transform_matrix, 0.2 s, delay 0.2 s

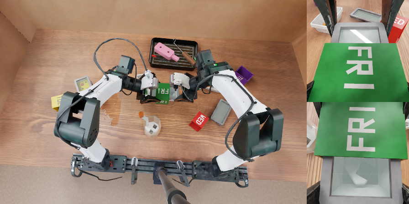R 312 -59 149, -1 60 -80, 100 1 0, 70. L 311 26 142, -2 -89 -45, -100 1 2, 81. Camera -19 39 858, 37 1 -93, 6 -100 1
right matrix: -0.003 1.000 -0.007 0.312 0.803 0.007 0.596 -0.059 0.596 -0.004 -0.803 0.149; gripper: 0.070
left matrix: 0.008 -1.000 -0.020 0.311 -0.452 0.014 -0.892 0.026 0.892 0.016 -0.451 0.142; gripper: 0.081

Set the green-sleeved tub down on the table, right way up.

right matrix: -0.013 1.000 0.008 0.311 0.812 0.006 0.583 -0.057 0.583 0.014 -0.812 0.155; gripper: 0.030
left matrix: -0.007 -1.000 -0.012 0.307 -0.458 0.014 -0.889 0.021 0.889 -0.001 -0.458 0.149; gripper: 0.040
